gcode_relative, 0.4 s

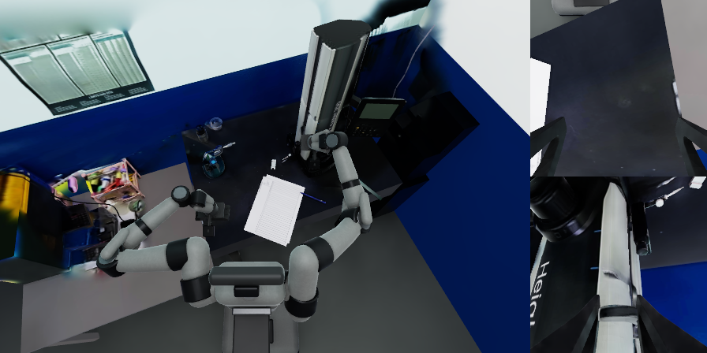R 599 -242 251, 55 2 -83, -3 100 0, 28. L 297 171 135, -2 -2 -100, 2 100 -2, 89. Camera -97 -49 1268, 46 0 -89, -1 -100 -1

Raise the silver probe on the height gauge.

T1 G91 G1 X-0.9 Y-1.9 Z-15.7 A-0.5 B0.5 C0.0 S45.6
